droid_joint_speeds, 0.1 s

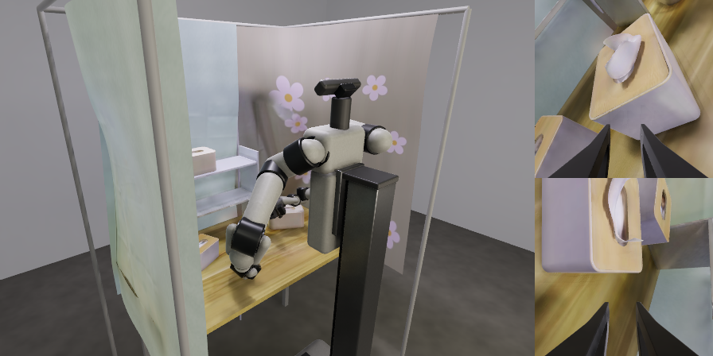R joints 3 19 -8 -85 -64 -67 -30, 407 -16 110, 15 88 -45, 40 36 84, 21. L joints 36 69 -18 -118 -20 -19 19, 290 167 85, 80 -52 -28, -57 -53 -64, 24. Camera -629 809 795, 72 -60 -34, -64 -77 0

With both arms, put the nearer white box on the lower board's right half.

[-0.15, -0.16, -0.04, 0.30, -0.15, 0.05, -0.02, 0.82, 0.38, -0.30, 0.40, -0.13, -0.26, 0.14, -0.15, 0.82]
